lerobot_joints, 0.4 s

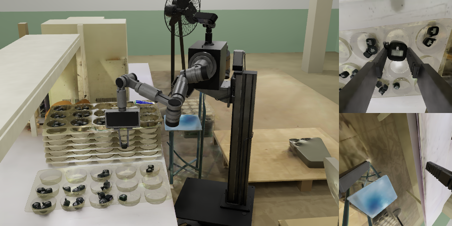R joints 95 -40 -98 -129 36 87 -55, 394 -408 58, 55 -1 -84, 84 -2 55, 92. L joints -75 -15 65 -115 -80 104 54, 371 636 164, -1 0 -100, -95 -30 1, 29. Torso joints 652. Base. Head 59 43. Camera -266 2158 921, 25 -91 -34, -97 -26 0
{"right_j1.pos": 95.4, "right_j2.pos": -40.4, "right_j3.pos": -98.3, "right_j4.pos": -129.4, "right_j5.pos": 36.3, "right_j6.pos": 86.7, "right_j7.pos": -54.9, "right_grip.pos": 100, "left_j1.pos": -74.5, "left_j2.pos": -15.4, "left_j3.pos": 65.5, "left_j4.pos": -114.9, "left_j5.pos": -80.1, "left_j6.pos": 104.2, "left_j7.pos": 54.2, "left_grip.pos": 32, "t1.pos": 652.3, "forward.pos": 0.0, "left.pos": 0.0, "turn_left.pos": 0.0, "pan.pos": 59.3, "tilt.pos": 43.1}

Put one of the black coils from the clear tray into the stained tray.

{"right_j1.pos": 95.4, "right_j2.pos": -40.4, "right_j3.pos": -98.3, "right_j4.pos": -129.4, "right_j5.pos": 36.3, "right_j6.pos": 86.7, "right_j7.pos": -54.9, "right_grip.pos": 100, "left_j1.pos": -82.5, "left_j2.pos": 4.5, "left_j3.pos": 72.6, "left_j4.pos": -112.6, "left_j5.pos": -98.3, "left_j6.pos": 97.1, "left_j7.pos": 54.2, "left_grip.pos": 0, "t1.pos": 652.4, "forward.pos": 0.0, "left.pos": 0.0, "turn_left.pos": 0.1, "pan.pos": 59.3, "tilt.pos": 43.1}
